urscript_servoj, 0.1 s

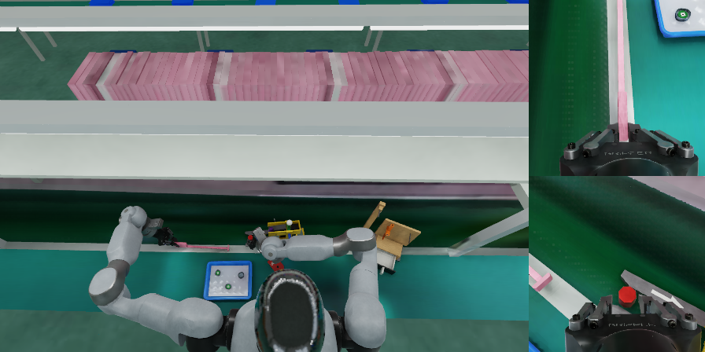R joints -2 75 -73 97 102 -22 51, 458 139 45, 48 37 -80, 61 -79 1, 34. L joints 17 -16 38 -60 -17 -19 77, 416 508 57, -1 -40 -92, -100 2 1, 12. Camera -81 37 1383, 57 3 -82, 2 -100 -2
servoj([-0.0397, 1.3034, -1.2749, 1.6887, 1.7778, -0.3768, 0.8979]) # right
rq_move(170) # right
servoj([0.3044, -0.2849, 0.6668, -1.0546, -0.2926, -0.3325, 1.3484]) # left
rq_move(225) # left

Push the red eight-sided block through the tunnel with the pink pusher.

servoj([-0.0425, 1.2903, -1.2673, 1.7912, 1.8055, -0.3612, 0.9861]) # right
rq_move(169) # right
servoj([0.2943, -0.2558, 0.6591, -1.1498, -0.2970, -0.2301, 1.3271]) # left
rq_move(255) # left
